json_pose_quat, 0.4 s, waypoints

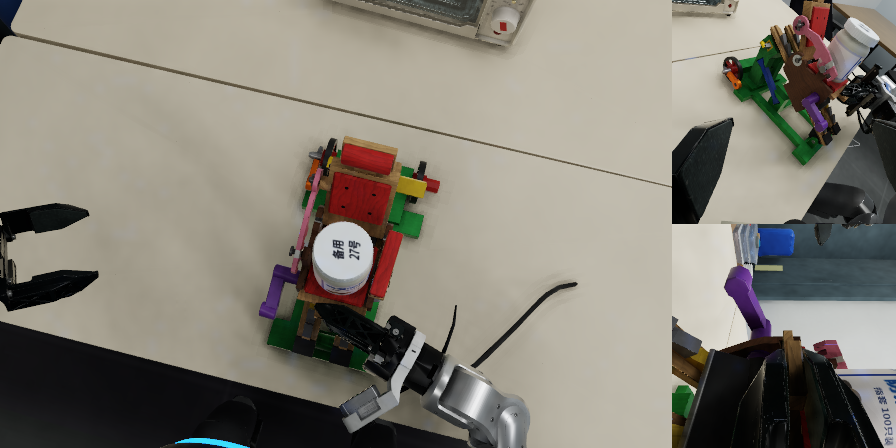R 225 -9 134, 29 96 1, 0 -1 100, 8. L 223 226 219, 47 -85 -25, -71 -53 46, 81. Camera 143 -40 808, 25 6 -97, 23 -97 0
{"right": {"position": [0.225, -0.009, 0.134], "rotation": [0.104, 0.107, 0.697, 0.701], "gripper": 0.008}, "left": {"position": [0.223, 0.226, 0.219], "rotation": [0.431, 0.759, -0.220, 0.436], "gripper": 0.081}}

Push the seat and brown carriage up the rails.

{"right": {"position": [0.229, -0.010, 0.137], "rotation": [0.109, 0.108, 0.695, 0.703], "gripper": 0.000}, "left": {"gripper": 0.082}}
